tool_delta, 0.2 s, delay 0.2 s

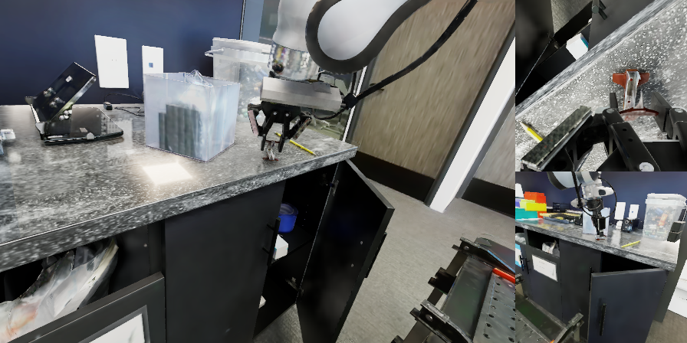R 60 183 553, -2 97 26, -100 0 -9, 38. Camera 218, 6 42 91, 99 -14 0

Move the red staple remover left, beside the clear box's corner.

R494499469500501500463
